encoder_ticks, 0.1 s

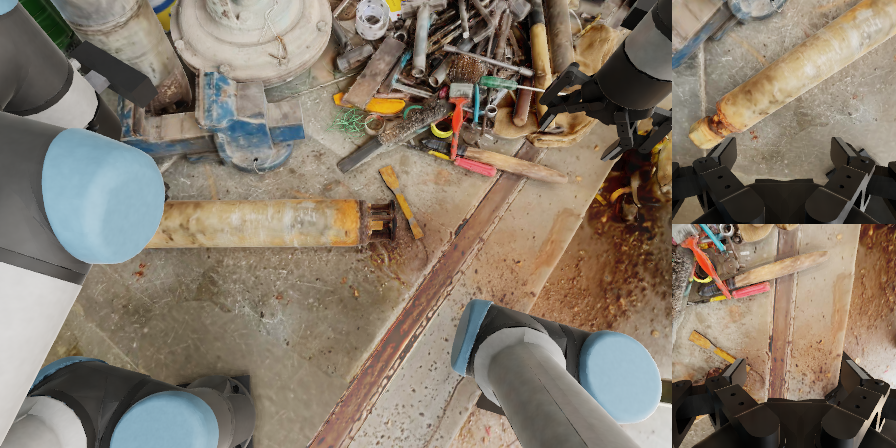R joints -205 -117 117 -88 -91 17, 321 -310 298, -2 0 -100, -67 -74 2, 85. L joints -203 -116 116 -89 -89 17, 332 313 306, -1 2 -100, -65 -76 -1, 85. Camera 63 68 767, 35 -4 -94, -13 -99 -1
-284,720,3375,1041,1016,2244,85,-264,725,3365,1037,1033,2244,85

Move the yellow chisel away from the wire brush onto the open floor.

-242,770,3362,1028,1015,2218,85,-264,725,3365,1037,1033,2244,85
